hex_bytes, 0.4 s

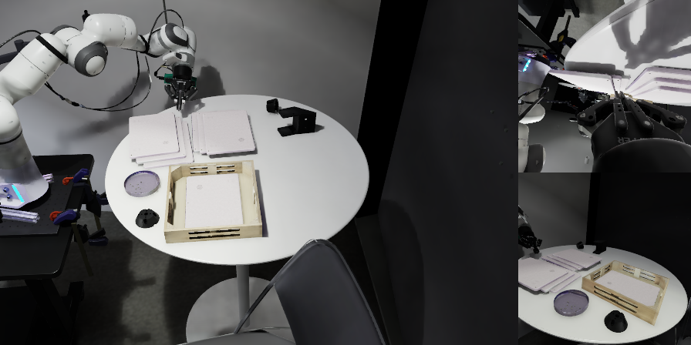R -313 943 1508, -3 51 -86, 99 15 5, 7. Camera 1006, 0 65 76, 100 0 0

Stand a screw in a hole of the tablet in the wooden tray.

6DA7649F363292F6E0EBC
